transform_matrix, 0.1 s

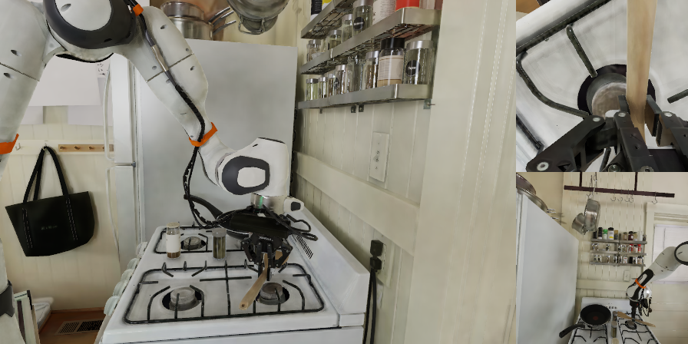R 556 -124 42, -2 0 -100, -50 87 1, 19. Camera 76 -650 438, 64 75 -18, 77 -64 3
matrix: -0.865 -0.501 -0.018 0.556 -0.501 0.865 0.002 -0.124 0.015 0.011 -1.000 0.042; gripper: 0.019

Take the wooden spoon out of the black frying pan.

matrix: -0.862 -0.508 0.002 0.561 -0.508 0.862 -0.003 -0.126 0.000 -0.004 -1.000 0.040; gripper: 0.000
